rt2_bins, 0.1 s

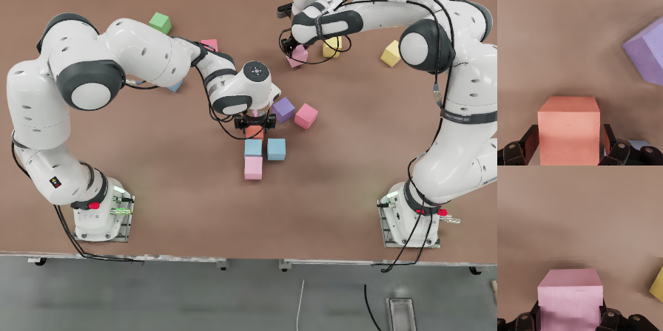R 577 -162 65, 2 0 -100, 39 -92 1, 55. L 242 -1 49, -1 0 -100, 2 -100 0, 71. Camera -311 4 1156, 35 1 -94, 2 -100 -1

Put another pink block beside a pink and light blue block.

0 112 132 143 128 128 125 135 129 130 147 128 128 127 46
